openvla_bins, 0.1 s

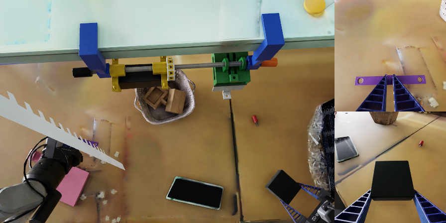R 406 269 822, -62 -45 65, 69 -70 17, 77. L -318 97 869, 15 -51 85, 98 21 -5, 14. Camera 924, 0 -24 -97

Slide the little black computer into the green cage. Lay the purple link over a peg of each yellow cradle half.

126 128 128 128 128 128 88 130 129 128 128 129 128 0
